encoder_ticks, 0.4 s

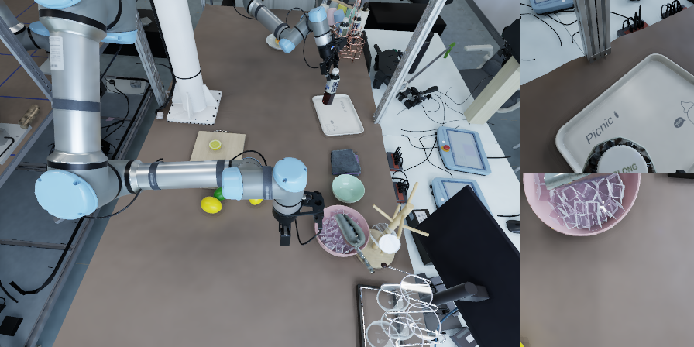R joints 88 -92 98 -91 133 1, 484 -783 223, 3 0 -100, 5 -100 0, 88. L joints -47 -140 -68 -126 -107 -33, 722 100 172, 43 -25 -87, -52 -86 0, 88. Camera 428 -1129 1017, -3 57 -82, 100 8 1
3052,998,3166,1010,3566,2064,88,1508,454,1269,620,835,1668,88

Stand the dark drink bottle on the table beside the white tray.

3052,998,3166,1010,3566,2064,88,1510,446,1287,611,837,1668,47
